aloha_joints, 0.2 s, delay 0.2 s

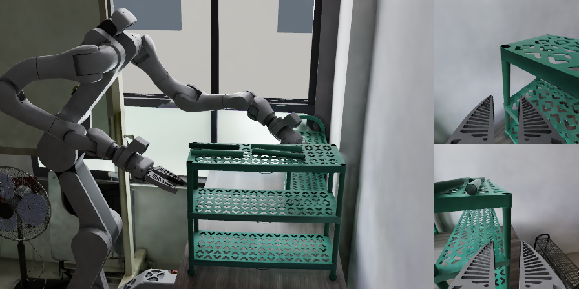R joints -134 -13 -7 -143 4 12 -25, 254 -268 343, 90 -20 -38, -22 -98 0, 52. L joints 19 15 29 -81 -18 39 -18, 748 -31 347, 68 -55 -48, -63 -78 -1, 52. Camera 538 -1770 1049, -9 94 -34, 100 10 0
[0.329, 0.267, 0.498, -1.405, -0.316, 0.684, -0.308, 0.43, -2.347, -0.220, -0.129, -2.493, 0.063, 0.206, -0.442, 0.44]

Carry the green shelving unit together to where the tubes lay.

[0.329, 0.267, 0.497, -1.400, -0.320, 0.685, -0.307, 0.44, -2.350, -0.221, -0.130, -2.496, 0.062, 0.208, -0.444, 0.45]
